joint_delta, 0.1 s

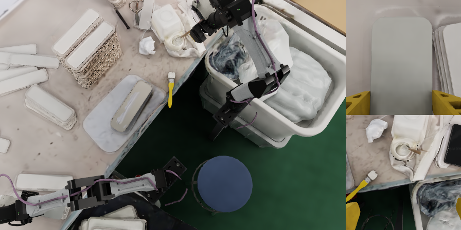R joints -13 76 97 -83 -5 -12, 273 -277 320, 48 -1 -88, 0 -100 2, 94. L joints 57 137 113 -41 10 21, 329 687 59, 38 26 -89, 56 -83 -1, 58. Camera -66 243 1260, 19 -19 -96, -72 -70 0

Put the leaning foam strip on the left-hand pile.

L498507500511513502495
